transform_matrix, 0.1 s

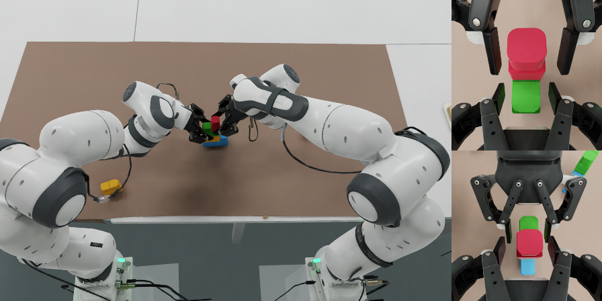R 431 13 141, -4 64 -77, 100 8 1, 61. L 432 35 98, 5 -65 -76, -100 -8 0, 61. Camera -180 0 1181, 44 -2 -90, -1 -100 2
right matrix: -0.063 0.997 -0.042 0.431 0.767 0.076 0.637 0.013 0.638 0.008 -0.770 0.141; gripper: 0.061
left matrix: 0.064 -0.997 0.049 0.432 -0.756 -0.081 -0.649 0.035 0.651 0.005 -0.759 0.098; gripper: 0.061

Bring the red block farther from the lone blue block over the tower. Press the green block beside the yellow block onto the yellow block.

right matrix: -0.054 0.997 -0.050 0.436 0.767 0.073 0.638 -0.012 0.640 -0.004 -0.769 0.174
left matrix: 0.062 -0.997 0.051 0.431 -0.761 -0.080 -0.643 0.061 0.645 0.001 -0.764 0.131
